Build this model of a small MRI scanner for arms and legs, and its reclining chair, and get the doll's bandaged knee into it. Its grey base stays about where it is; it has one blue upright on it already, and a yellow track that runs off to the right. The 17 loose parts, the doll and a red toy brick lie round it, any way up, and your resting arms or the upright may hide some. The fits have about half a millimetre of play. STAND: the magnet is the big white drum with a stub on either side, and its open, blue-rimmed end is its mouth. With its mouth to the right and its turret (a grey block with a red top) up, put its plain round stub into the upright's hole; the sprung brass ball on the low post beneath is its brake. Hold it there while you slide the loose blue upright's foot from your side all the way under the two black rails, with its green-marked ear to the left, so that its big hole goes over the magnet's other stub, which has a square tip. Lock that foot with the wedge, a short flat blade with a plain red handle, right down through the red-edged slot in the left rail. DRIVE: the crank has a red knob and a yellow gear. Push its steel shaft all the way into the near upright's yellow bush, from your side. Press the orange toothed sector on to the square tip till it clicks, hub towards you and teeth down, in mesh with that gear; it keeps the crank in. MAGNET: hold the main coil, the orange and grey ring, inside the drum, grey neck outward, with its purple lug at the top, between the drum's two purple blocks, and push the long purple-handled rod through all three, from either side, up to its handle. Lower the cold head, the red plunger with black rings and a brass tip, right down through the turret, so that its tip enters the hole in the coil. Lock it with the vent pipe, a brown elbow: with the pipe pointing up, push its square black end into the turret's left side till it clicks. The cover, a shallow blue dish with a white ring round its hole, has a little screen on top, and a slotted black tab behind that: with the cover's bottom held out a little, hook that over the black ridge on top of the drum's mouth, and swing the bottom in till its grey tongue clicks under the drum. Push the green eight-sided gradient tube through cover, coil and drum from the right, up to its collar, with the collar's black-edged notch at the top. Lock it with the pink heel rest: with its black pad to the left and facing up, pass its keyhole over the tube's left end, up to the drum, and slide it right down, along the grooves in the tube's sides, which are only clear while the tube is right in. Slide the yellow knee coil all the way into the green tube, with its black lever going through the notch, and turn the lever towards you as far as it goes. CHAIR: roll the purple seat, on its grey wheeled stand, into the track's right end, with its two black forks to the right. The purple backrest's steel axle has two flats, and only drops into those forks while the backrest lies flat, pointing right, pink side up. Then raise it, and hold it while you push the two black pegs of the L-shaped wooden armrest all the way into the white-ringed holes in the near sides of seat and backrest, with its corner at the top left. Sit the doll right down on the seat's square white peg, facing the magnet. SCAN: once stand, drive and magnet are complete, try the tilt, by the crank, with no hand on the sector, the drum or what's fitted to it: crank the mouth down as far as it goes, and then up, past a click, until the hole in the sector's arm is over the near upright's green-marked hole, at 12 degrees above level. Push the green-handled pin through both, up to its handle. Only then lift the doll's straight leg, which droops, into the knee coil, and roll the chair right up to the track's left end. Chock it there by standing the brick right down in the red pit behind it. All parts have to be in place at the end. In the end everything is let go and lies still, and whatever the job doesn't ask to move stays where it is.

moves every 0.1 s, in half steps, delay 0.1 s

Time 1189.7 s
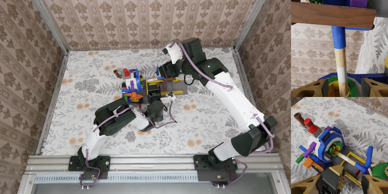C561 R514661377444562555575510566041 L503707383491502600511599499036

L505500503
L504500502
L504502502
L504502502
